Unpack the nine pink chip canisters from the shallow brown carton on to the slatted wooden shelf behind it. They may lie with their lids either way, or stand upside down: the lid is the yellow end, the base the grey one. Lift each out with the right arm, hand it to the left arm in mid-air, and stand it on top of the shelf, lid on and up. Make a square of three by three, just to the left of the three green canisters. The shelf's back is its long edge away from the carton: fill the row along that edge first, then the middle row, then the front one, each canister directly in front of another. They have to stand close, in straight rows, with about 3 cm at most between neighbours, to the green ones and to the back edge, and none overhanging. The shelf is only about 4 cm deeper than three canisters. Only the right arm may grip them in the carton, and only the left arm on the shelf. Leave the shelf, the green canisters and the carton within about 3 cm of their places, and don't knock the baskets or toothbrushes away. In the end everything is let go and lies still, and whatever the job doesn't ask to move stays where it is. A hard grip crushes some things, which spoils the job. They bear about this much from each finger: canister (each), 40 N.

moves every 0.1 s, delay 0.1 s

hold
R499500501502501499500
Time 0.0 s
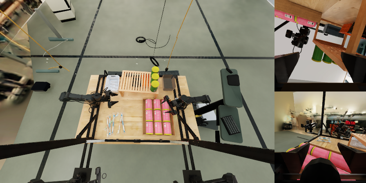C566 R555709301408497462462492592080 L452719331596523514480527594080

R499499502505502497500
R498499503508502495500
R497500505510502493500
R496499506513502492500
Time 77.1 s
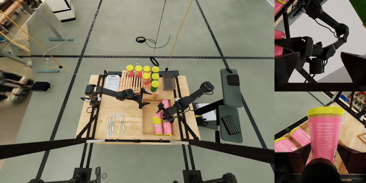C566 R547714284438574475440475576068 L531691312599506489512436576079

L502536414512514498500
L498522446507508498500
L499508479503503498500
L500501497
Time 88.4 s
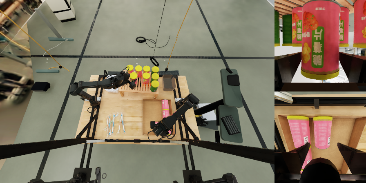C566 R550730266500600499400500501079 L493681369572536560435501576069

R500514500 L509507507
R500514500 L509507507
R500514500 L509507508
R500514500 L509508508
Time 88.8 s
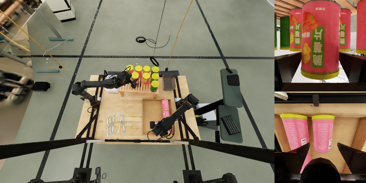C566 R550735266500600499400500501079 L496684372571536560435501576069

R500514500 L509508508
R500514500 L509508509
R500514500 L509508508
R500514500 L509508507
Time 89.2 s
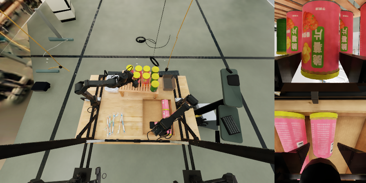C566 R550740266500600499400500501079 L500687375571536560435501576069

R500512500 L506508505
R500510500 L504508503
R501506501501500499492 L501505501
R501503500500500499492 L501505500
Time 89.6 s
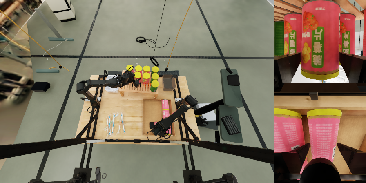C566 R549745266500600499400500501077 L502690377572536560435501576069

R500501500500500500484 L500503500501500500514
R500501500500500500484 L500502501501500500511
R500499501500500500484 L500500500500500500509
R500496501500500500492 L499501500
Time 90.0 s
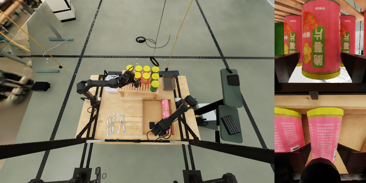C566 R550745266500600500400500501068 L502691377572535560436501576078

R500492501500500500492 L496500498
R500488500500501500492 L494498495
R500487501498503502490 L492497492
R500487504497504503490 L490497492
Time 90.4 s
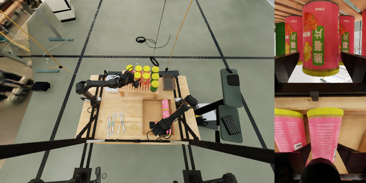C566 R550742266500600499400500502068 L500690376572535560436501577079

R500489507494507505490 L489497492
R499490509492509507490 L489497491
R499491509492511507490 L491496491
R499490509492510507490 L493494492
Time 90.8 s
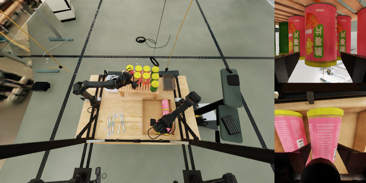C566 R549738269492599492401493512068 L496688372572535560436501577079

R500490509492510507490 L497491493
R500490509492510508490 L500490493
R500490509491511507490 L502488492
R499490509491511507490 L502488493
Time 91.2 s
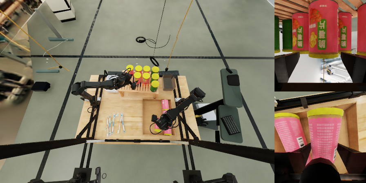C566 R549734272480596483405485527068 L495685369572535560436500577079

R499490510492510507490 L503487493
R500490509492510507490 L503488493
R499490510492510508490 L503489493501503500500
R499490510492511508490 L503489493503506499500
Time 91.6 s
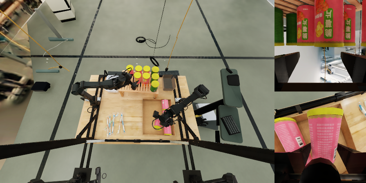C566 R549730276467591476412480543068 L497680366572535560436500577079

R499489509492510507490 L503489492506512499500
R499490509492510507490 L503487491509516498500
R499490510492510507490 L503487492510517498500
R500490510491510508490 L504488491510517498500
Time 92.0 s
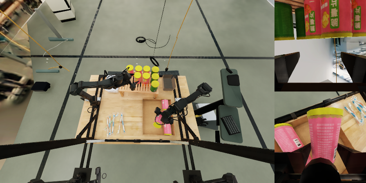C566 R549726280454585472421476557068 L498675363583528549450495587079

R500490510491511508490 L504488491510518499500
R499489510492511507490 L504488490510518499500
R499489510492510507490 L503488490510518498500
R500490510492510507490 L503488491510518498500
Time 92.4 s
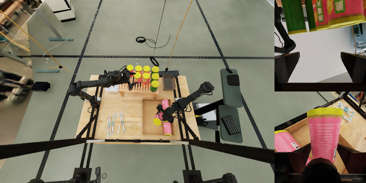C566 R549721284442576471433476571068 L500670359593521530473485595079

R500490510492510507490 L503489491510518499500
R500489510492510507490 L503488491510518499500
R499490510491510508490 L503489490510518498500
R499489510491511508490 L503489490510518498500
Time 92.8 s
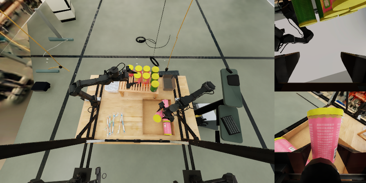C566 R548717288430566472446478582068 L502664356599515508497473596079

R500490510492510507490 L503489490509517498500
R500490510492510507490 L503489491509517499500
R500495506495506504490 L502495495505510500500
R500498502 L501499498501503500500
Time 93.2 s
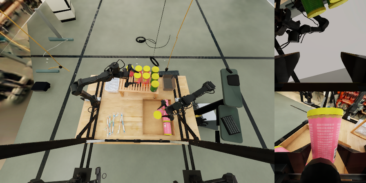C566 R548713292420555476462483591068 L503659352598513484520461590079

hold
hold
hold
hold
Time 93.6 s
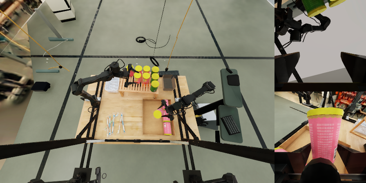C566 R548713292420555476461483591068 L503660352598512485518461590079

L507505495501502500500
L525516481503506500500
L547532460505510500500
L560546437507513499500
L561558418507515498500
